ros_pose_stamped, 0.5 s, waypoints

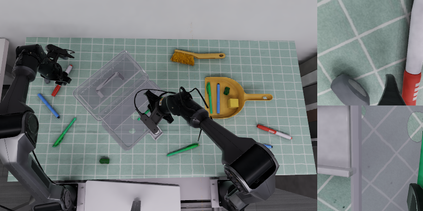R 309 -12 61, 12 35 -93, 70 64 33, 9. L 437 356 28, -2 -1 -100, -43 -90 2, 41. Camera 147 12 868, 21 -6 -98, -1 -100 6
right_pose: {position: {x: 0.3091, y: -0.0122, z: 0.0612}, orientation: {x: -0.382, y: -0.905, z: -0.185, w: 0.014}}
right_gripper: {position: 0.0095}
left_pose: {position: {x: 0.4369, y: 0.3563, z: 0.0278}, orientation: {x: 0.976, y: -0.219, z: -0.009, w: 0.007}}
left_gripper: {position: 0.0405}

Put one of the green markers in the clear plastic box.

right_pose: {position: {x: 0.3100, y: -0.0111, z: 0.0404}, orientation: {x: -0.384, y: -0.906, z: -0.177, w: 0.017}}
right_gripper: {position: 0.0000}
left_pose: {position: {x: 0.4371, y: 0.3567, z: 0.0101}, orientation: {x: 0.976, y: -0.220, z: -0.002, w: 0.003}}
left_gripper: {position: 0.0398}
